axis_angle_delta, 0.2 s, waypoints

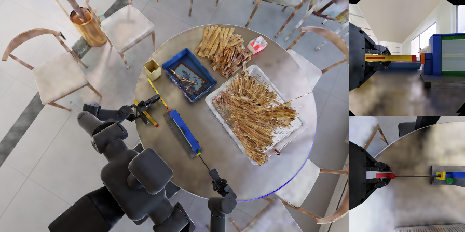R 302 -315 83, 2 13 -99, 100 -9 1, 20. L 356 383 76, 100 -9 0, 0 0 -100, 21. Camera 182 -24 1450, 13 16 -98, 78 -62 0

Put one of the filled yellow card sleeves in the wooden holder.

right position: -0.7 -4.1 -0.3; rotation: -0.77 0.57 -0.30 1.4; gripper: 1.5
left position: 0.0 0.0 0.0; rotation: 0.25 -0.10 0.96 0.1; gripper: 0.0
